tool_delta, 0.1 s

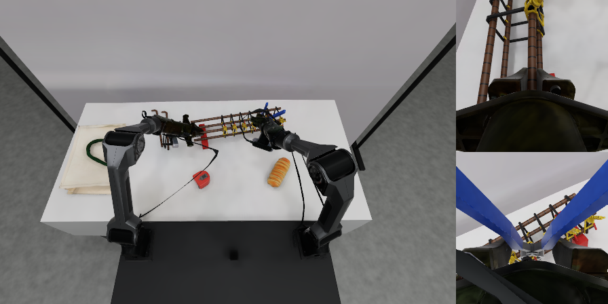R 158 794 623, -6 59 80, 92 34 -18, 51. L -117 894 628, 66 68 32, 19 26 -95, 12. Camera 1003, 1 86 51, 100 -1 0

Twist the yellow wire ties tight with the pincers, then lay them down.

R499498500501500500487 L500500500500500500488
